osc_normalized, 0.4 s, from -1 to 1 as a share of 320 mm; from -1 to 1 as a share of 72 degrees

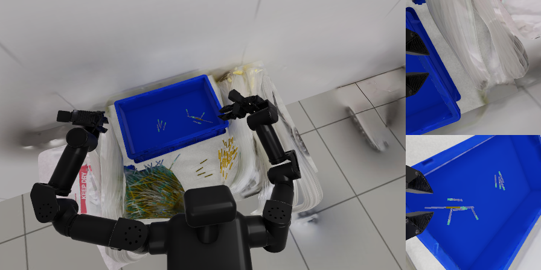R 598 -120 172, 20 63 -75, 95 -31 -1, 28. L 516 470 261, 29 8 -95, 95 -16 28, 26. Camera 16 19 1297, 38 -3 -92, -5 -100 1

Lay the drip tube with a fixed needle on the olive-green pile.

[0.067, 0.248, -0.212, -0.071, 0.029, -0.016, 0.48, 0.000, 0.000, 0.000, 0.000, 0.000, 0.000, 0.48]
